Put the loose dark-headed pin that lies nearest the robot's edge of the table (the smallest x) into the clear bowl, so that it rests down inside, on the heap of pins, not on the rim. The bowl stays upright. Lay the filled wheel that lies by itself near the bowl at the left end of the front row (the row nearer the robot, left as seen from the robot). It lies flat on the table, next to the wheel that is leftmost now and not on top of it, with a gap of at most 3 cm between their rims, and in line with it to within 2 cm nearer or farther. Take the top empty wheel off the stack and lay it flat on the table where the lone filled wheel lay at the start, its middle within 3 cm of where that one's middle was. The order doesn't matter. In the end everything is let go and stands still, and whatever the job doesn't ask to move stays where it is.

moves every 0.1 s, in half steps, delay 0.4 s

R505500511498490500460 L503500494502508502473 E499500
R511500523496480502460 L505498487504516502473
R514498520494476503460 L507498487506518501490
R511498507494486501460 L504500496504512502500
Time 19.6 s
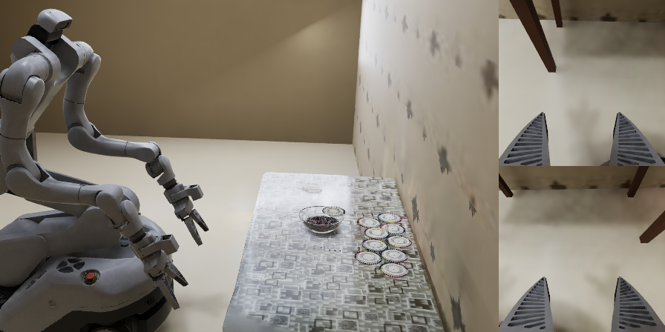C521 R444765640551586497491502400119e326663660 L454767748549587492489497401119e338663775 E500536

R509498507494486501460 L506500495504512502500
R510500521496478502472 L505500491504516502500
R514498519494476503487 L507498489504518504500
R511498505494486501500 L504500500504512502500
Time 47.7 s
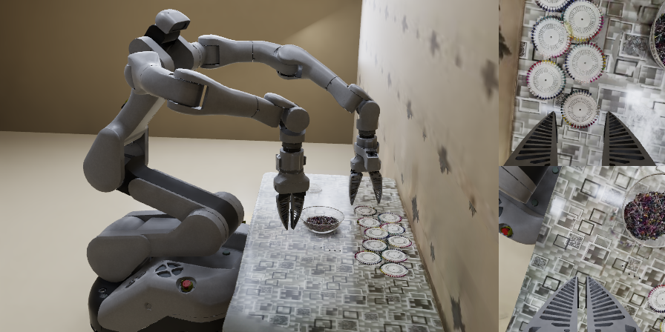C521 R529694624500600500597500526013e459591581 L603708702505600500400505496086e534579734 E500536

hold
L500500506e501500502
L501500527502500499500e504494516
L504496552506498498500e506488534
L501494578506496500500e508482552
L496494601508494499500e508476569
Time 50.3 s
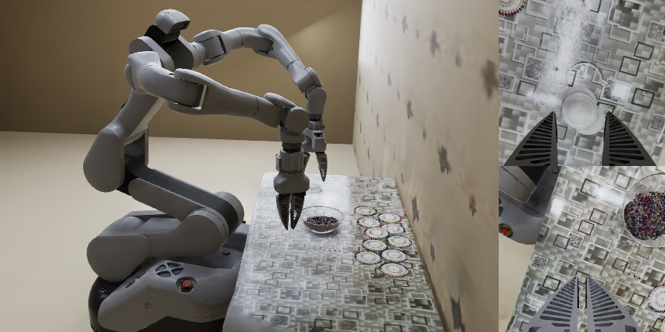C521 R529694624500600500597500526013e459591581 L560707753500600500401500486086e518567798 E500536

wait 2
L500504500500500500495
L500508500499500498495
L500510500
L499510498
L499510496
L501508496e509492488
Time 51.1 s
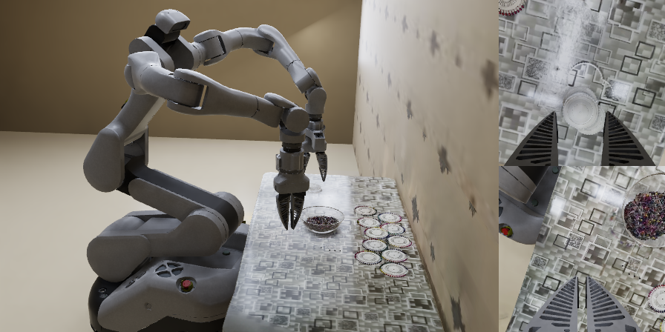C521 R529694624500600500597500526013e459591581 L561708754501600501401501486081e518568798 E500536

L501506496e509490488
L511498494
L505502496
L499506498
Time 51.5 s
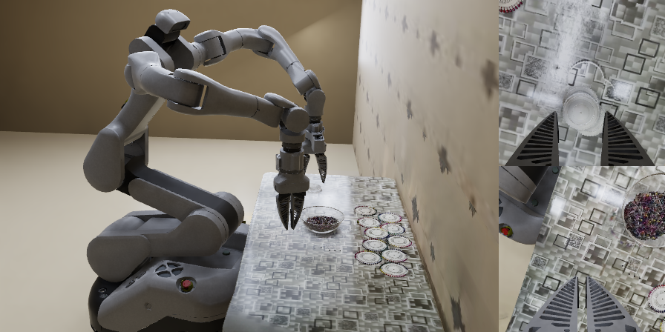C521 R529694624500600500597500526013e459591581 L560710754501600501401501486081e518568798 E500536

L499508498
L499508496
L499506496
L499506496e507490489
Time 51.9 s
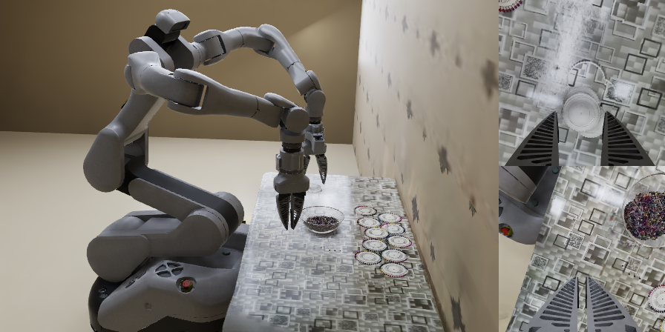C521 R529694624500600500597500526013e459591581 L561710754501600501401501487081e519567796 E500536

L501506497e507490489
L511500494
L507502495
L501504496
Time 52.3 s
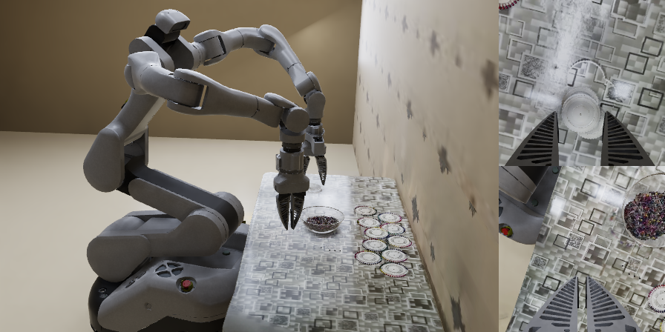C521 R529694624500600500597500526013e459591581 L560712754500600501401501486081e519568796 E500536

L501502496
L501500496
L501500496
L501500496
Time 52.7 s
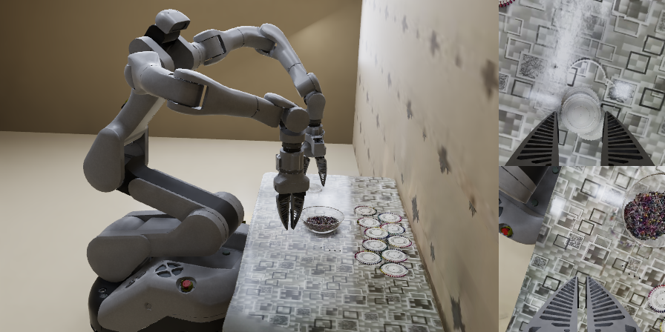C521 R529694624500600500597500526013e459591581 L561713754501600501401501487081e520567794 E500536

hold
hold
hold
L500500500500500500495
L500500500500500500495
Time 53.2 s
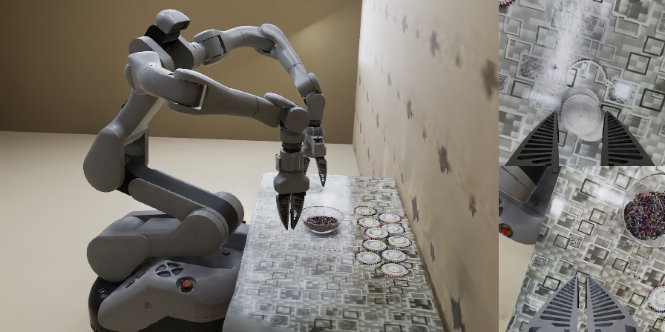C521 R529694624500600500597500526013e459591581 L561713754501600500401501487081e520567794 E500536

L500500500500500500495
L500500500500500500495
L500500500500500500495
L500500500500500500495
L500500500500500500495
L500500500500500500495
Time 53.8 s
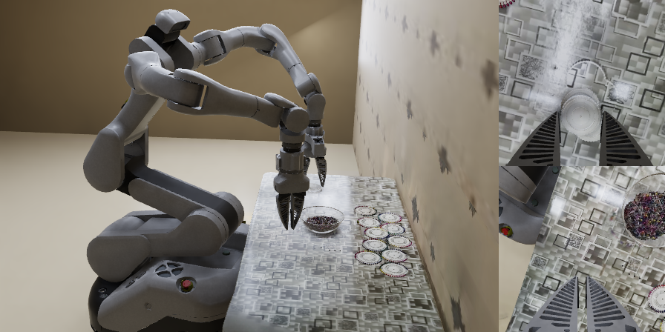C521 R529694624500600500597500526013e459591581 L561713754501600500401501487073e520567794 E500536

L500500500500500500495
L500500500500500500495
L500500500500500500495
L500488500500500500509
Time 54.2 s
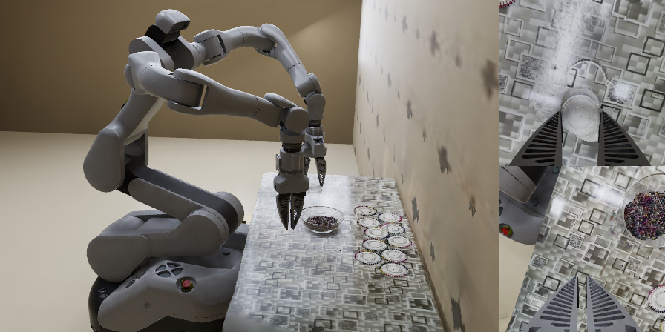C521 R529694624500600500597500526013e459591581 L561713754501600500401501487066e520567794 E500536

L500476500
L499472503
L501470504
L499480504
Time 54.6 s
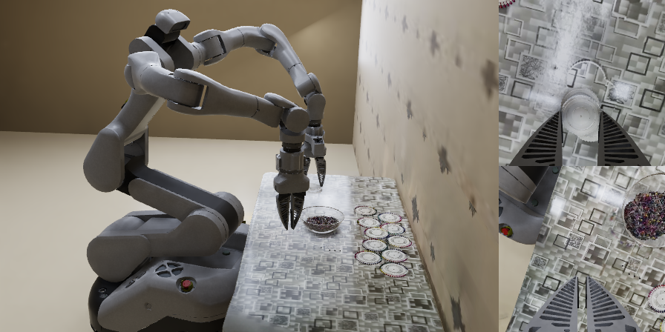C521 R529694624500600500597500526013e459591581 L561712753501600500401501487066e520566795 E500536

L501492504
L498500505e501492496
L498500505
L506496500
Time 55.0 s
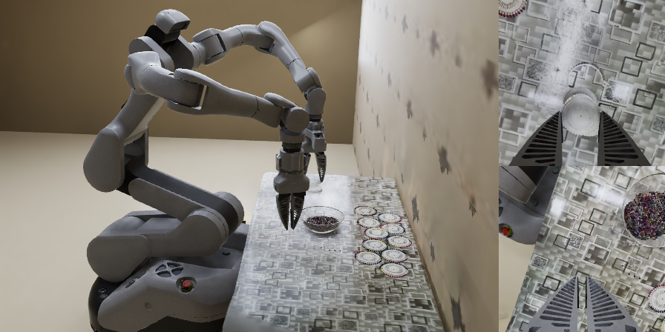C521 R529694624500600500597500526013e459591581 L561707753501600500401501486066e518564796 E500536

L504498501
hold
hold
hold
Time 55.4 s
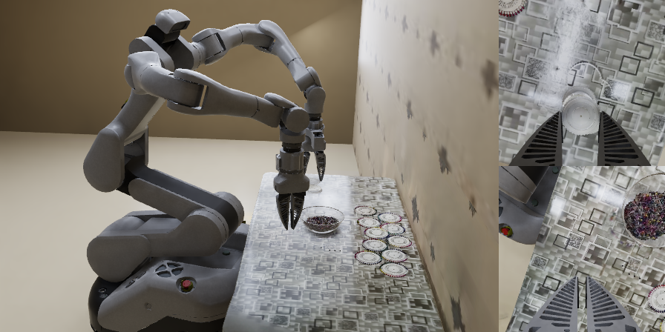C521 R529694624500600500597500526013e459591581 L560706753501600500401501486066e518563796 E500536

hold
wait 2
L510500498e507498491
L536496493506500498500e524494466
L564494477511498496500e545492430
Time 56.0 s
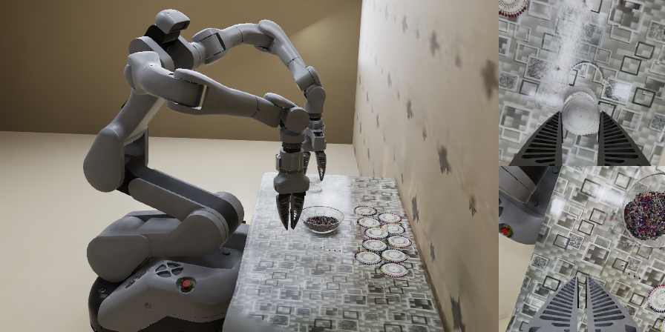C521 R529694624500600500597500526013e459591581 L560706754501600500401501486066e519563795 E500536

L578498446513498495500e560498395
L571508404509500497500e563510370
L546518358e555524359
L513528325499504503500e543538356
L475538322495504508500e527544369
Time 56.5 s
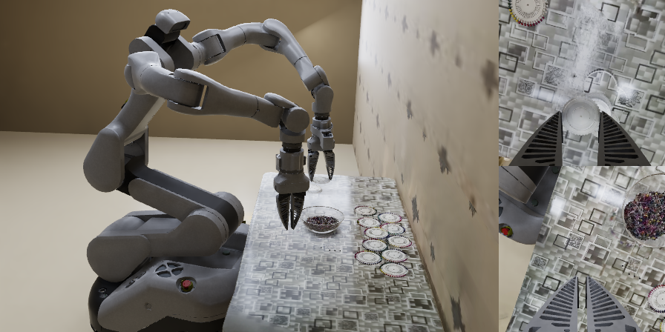C521 R529694624500600500597500526013e459591581 L571704749504600504401504485066e524562786 E500536

L457536347493502511500e513542395
L462528403496502508500e506530434
L478516463e501514474
L492506495
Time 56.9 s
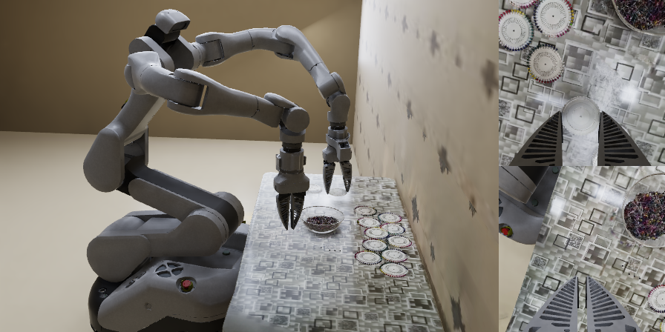C521 R529694624500600500597500526013e459591581 L579707713504600502401504486066e534566758 E500536

L497502503
L497502503
L497502503
L497502503
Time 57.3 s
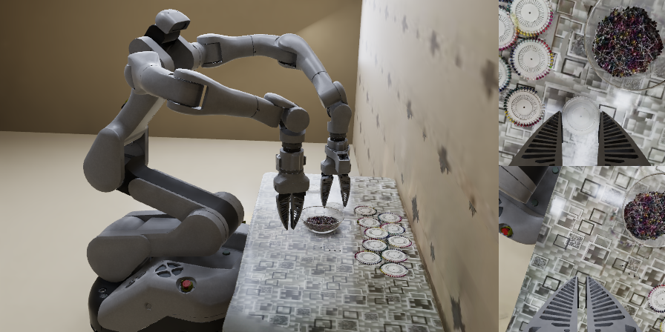C521 R529694624500600500597500526013e459591581 L575710700501600500401501487066e535571747 E500536

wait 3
L498504501
L498508501
L497508499
L499508498
L501506497
L503506497
L503504497
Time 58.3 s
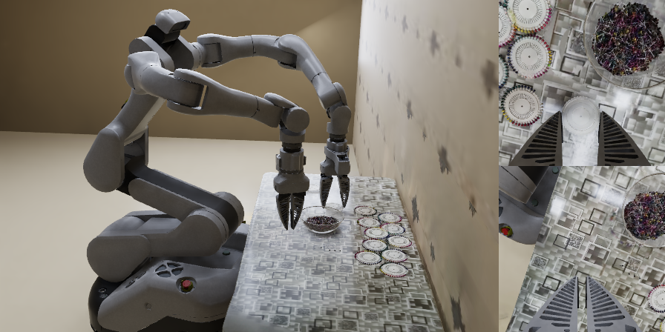C521 R529694624500600500597500526013e459591581 L574711701500600501401500487066e535571747 E500536

L501504497
L501506497
L503506497
L503506497
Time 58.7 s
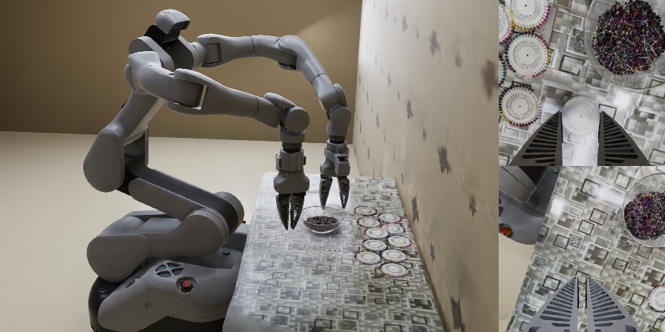C521 R529694624500600500597500526013e459591581 L574712701500600501401500486066e535572747 E500536

L503506497
L504506499
L504506499497500499500
L504506499e499494492
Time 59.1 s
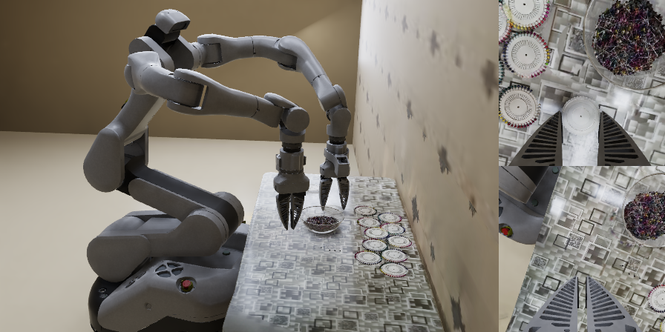C521 R529694624500600500597500526013e459591581 L574713701500600501401500486066e535573747 E500536

L501504497e498494490
L500500500500500500500 B500500500
L500500500
hold
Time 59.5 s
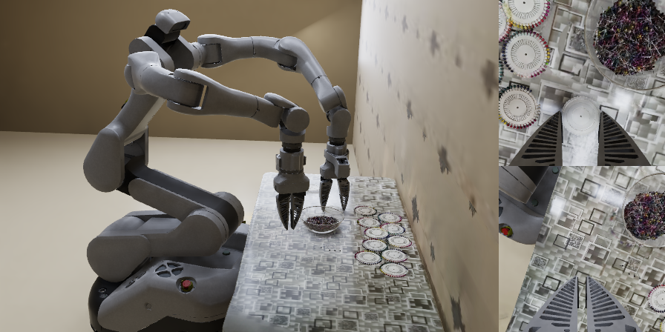C521 R529694624500600500597500526013e459591581 L574714701500600500401500486066e535573747 E500536

hold
hold
hold
L500500500500500500514
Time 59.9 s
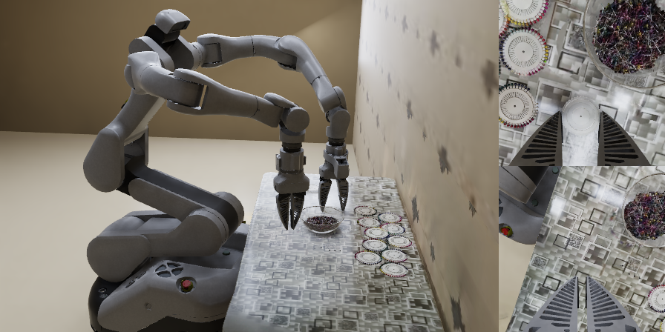C521 R529694624500600500597500526013e458591581 L574714702500600500401500485066e535572747 E500536

L500500500500500500514
L502500499500500500509
hold
hold
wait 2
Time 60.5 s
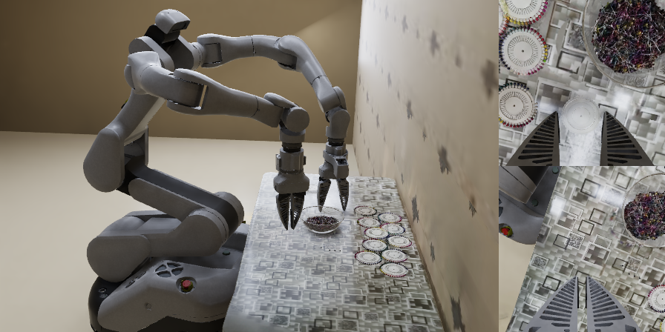C521 R529694624500600500597500526013e458591581 L573715702500600500401500485079e535572747 E500536

L500488500
L500476500
L498470501
L499470503
L499480503
L496492501
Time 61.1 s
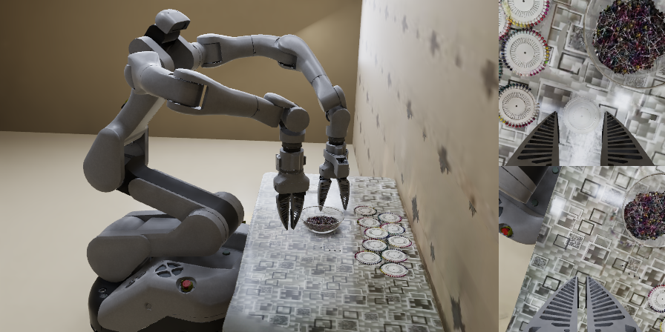C521 R529694624500600500597500526013e458591581 L574712702500600500401500486079e535571747 E500536

L494498502
hold
hold
hold
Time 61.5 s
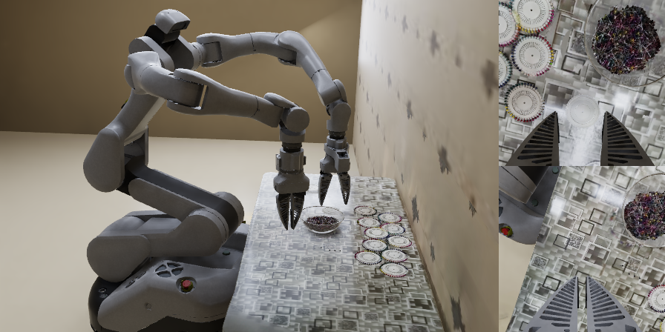C521 R529694624500600500597500526013e458591581 L574709702500600500401500486079e535568748 E500536

hold
hold
L508494523e498492513
L526476578503500497500e495472551
L534458628e486454595
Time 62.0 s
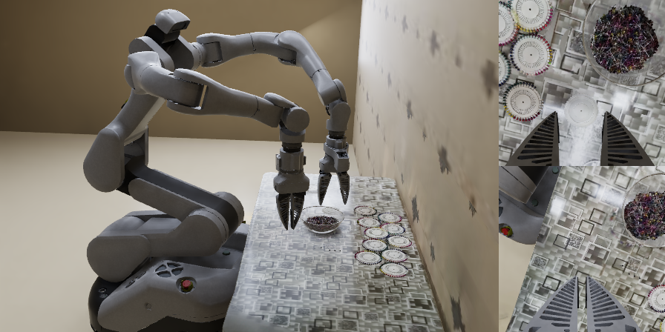C521 R529694624500600500597500526013e458591581 L574708702500600500401500486079e534567750 E500536

L517450641e475448618
L496456617494502500500e467456614
L488470566494502500500e472472581
L496482518e485488535
L501496502
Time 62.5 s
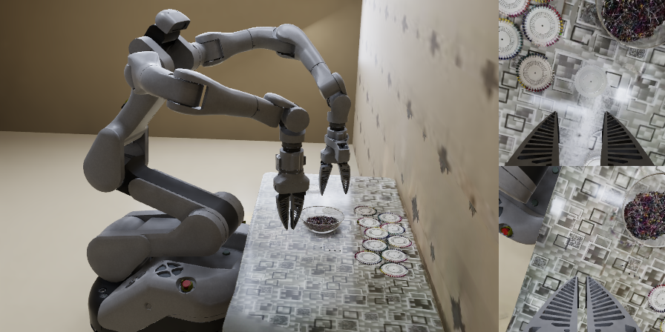C521 R529694624500600500597500526013e458591581 L577703725501600503401501486079e532562761 E500536

L501502502
L499502503
hold
hold
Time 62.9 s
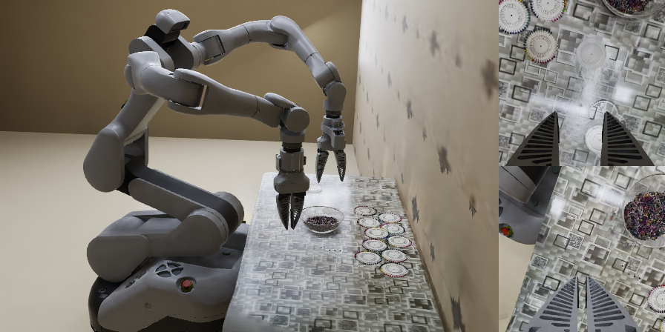C521 R529694624500600500597500526013e459591581 L575699733501600500401501486079e529558774 E500536

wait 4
R511506502500484500500
R522512507500468500500
R510512505500478500500
R508514505500476500500e518476508
R517516506500466500500e528472513
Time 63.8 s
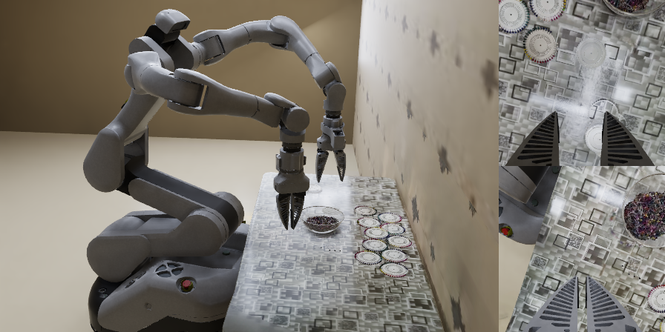C521 R530694624500600500596500528013e459591581 L575699734501600501401501486079e529558774 E500536

R536502510499462498500
R531510508500462500500
R515510505500476500500
R511512507500476500500e523484515
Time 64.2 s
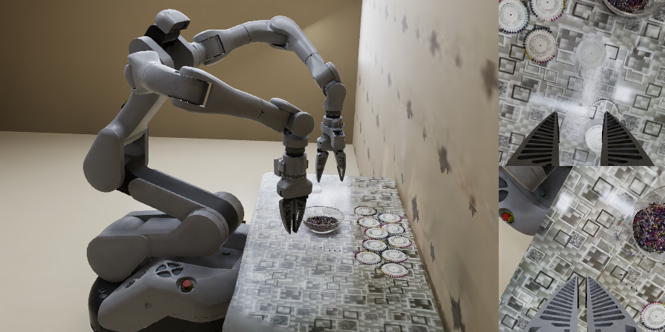C521 R532697625499600500589500546013e462590583 L575699733501600500401501486079e529558774 E500536

R517516506500466500500e529484521
R520500508500478500500
R517506505498478501500
R519514506500468500500
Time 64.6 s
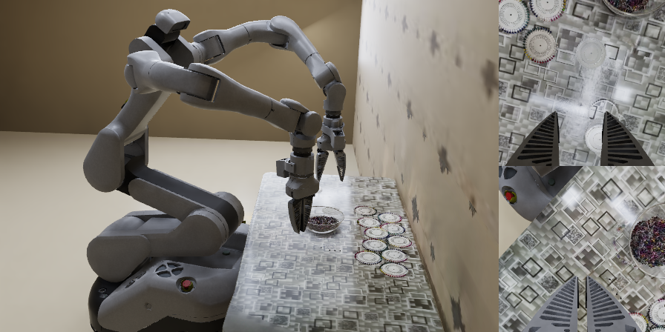C521 R537699626500600500577500564013e467588586 L575699733501600500401501486079e529558774 E500536

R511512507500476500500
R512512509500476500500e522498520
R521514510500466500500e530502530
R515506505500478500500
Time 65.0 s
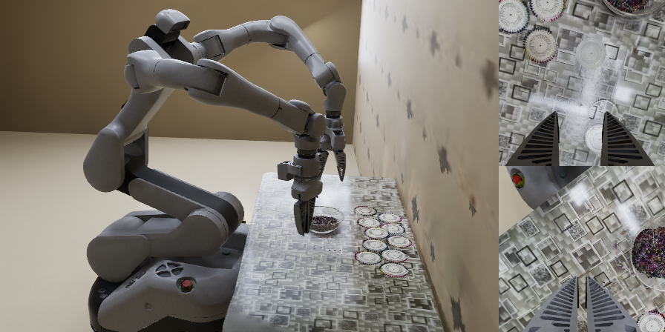C521 R542701627500600500560500580013e472586590 L575699733501600500401501486079e529558774 E500536

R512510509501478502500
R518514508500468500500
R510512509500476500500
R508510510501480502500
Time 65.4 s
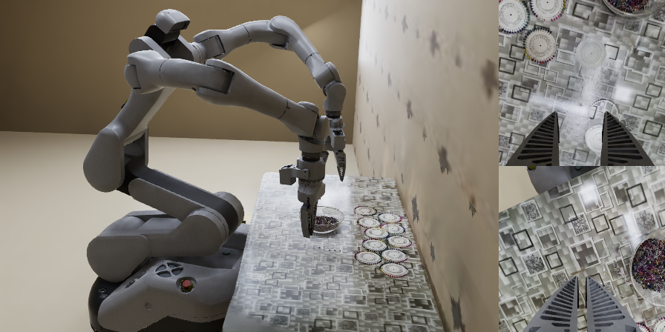C521 R545703628500600500546500589013e476587594 L575699733501600500401501487079e529558774 E500536

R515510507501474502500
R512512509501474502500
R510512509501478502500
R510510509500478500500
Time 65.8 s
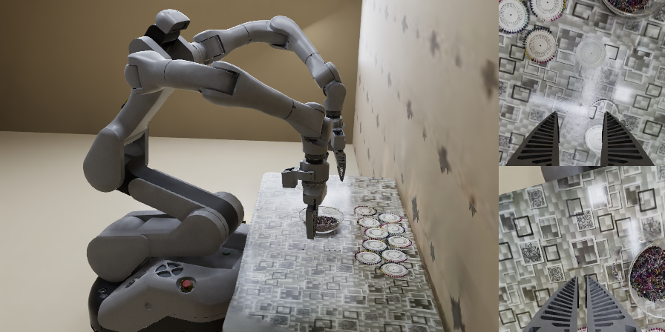C521 R547704629501600500532500595013e479589598 L575699733501600500401501487079e529558774 E500536

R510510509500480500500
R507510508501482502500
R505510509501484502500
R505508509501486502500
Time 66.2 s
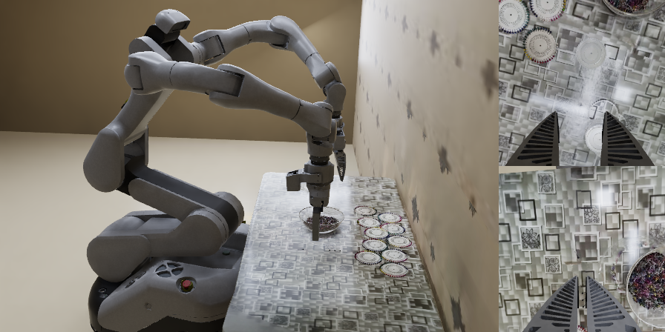C521 R551706630500600500515500599013e483592604 L575699733501600500401501487079e529558774 E500536

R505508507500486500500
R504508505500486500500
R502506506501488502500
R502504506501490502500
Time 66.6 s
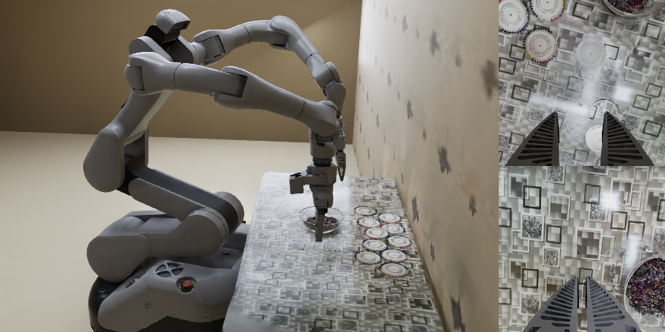C521 R553707630500600500503500600013e486594608 L575699733501600500401501487079e529558774 E500536

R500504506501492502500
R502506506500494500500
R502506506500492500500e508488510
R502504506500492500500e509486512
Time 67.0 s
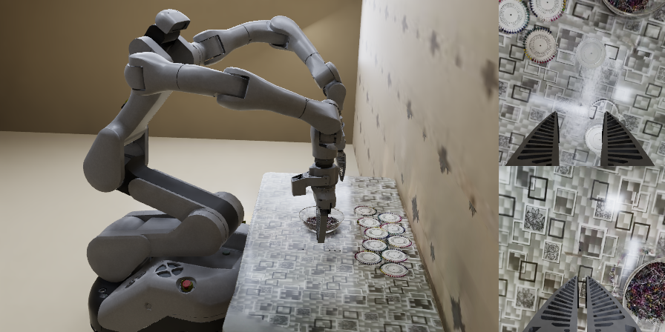C521 R554708631500600500494500600013e488595612 L575699733501600500401501487079e529558774 E500536

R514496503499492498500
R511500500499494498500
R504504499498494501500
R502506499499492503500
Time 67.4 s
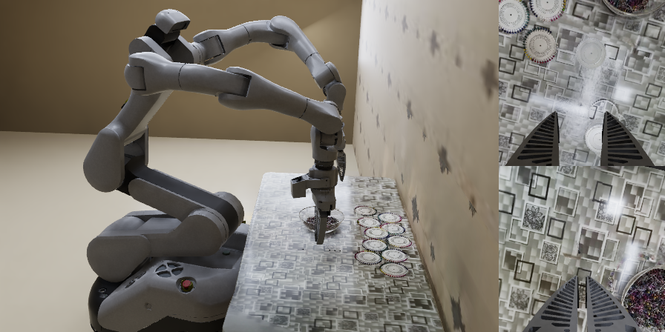C521 R554709632500600500488500599013e489595614 L575699733501600500401501487079e529558774 E500536

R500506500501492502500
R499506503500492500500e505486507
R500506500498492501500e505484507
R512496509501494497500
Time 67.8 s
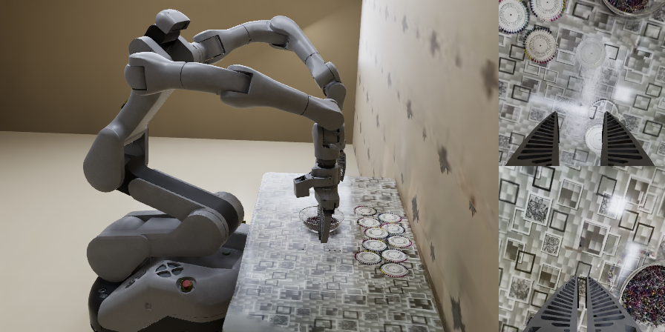C521 R557709632501600500483500599013e490594616 L575699733501600500401501487079e529558774 E500536

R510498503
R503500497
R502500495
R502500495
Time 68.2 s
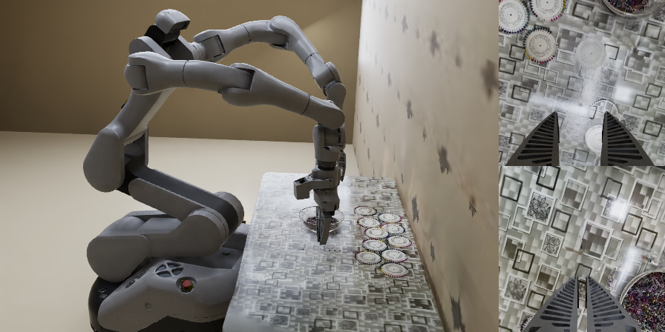C521 R556710633500600500479500598013e491593618 L575699733501600500401501487079e529558774 E500536

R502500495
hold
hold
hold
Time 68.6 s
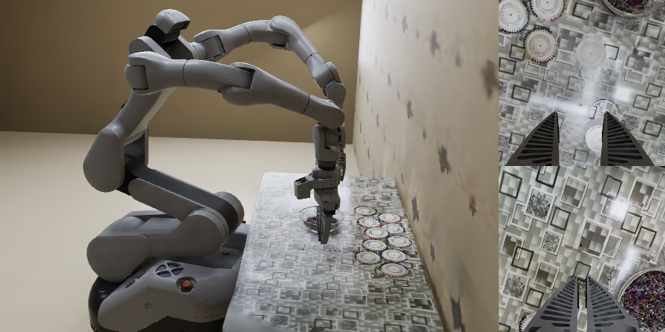C521 R557710633500600500478500598013e491593618 L575699733501600500401501487079e529558774 E500536

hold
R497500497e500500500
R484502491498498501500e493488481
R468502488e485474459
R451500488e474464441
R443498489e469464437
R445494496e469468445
